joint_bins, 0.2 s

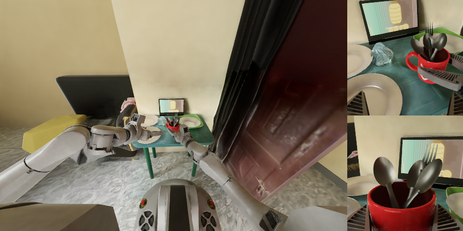R joints -69 -17 -30 -104 16 -17 -8, 507 26 83, 90 40 -18, 41 -91 0, 91. L joints 82 57 -8 -146 -86 52 36, 374 159 161, 78 -30 -55, -37 -93 0, 119. Base. Camera -121 23 575, 86 1 -52, 1 -100 0

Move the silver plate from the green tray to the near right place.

121 120 137 103 134 113 128 106 127 122 138 129 129 121 134 237 128 128 128
